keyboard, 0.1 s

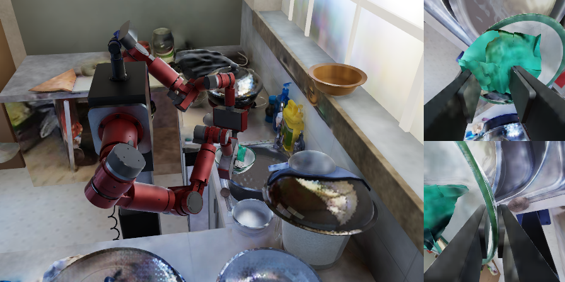R 80 996 1244, 13 89 43, -26 45 -85, 7. L 81 941 1380, 2 98 -21, 82 -14 -56, 32. Camera 1134, 0 56 83, 100 0 0

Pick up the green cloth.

R> x7 L> f1 x32
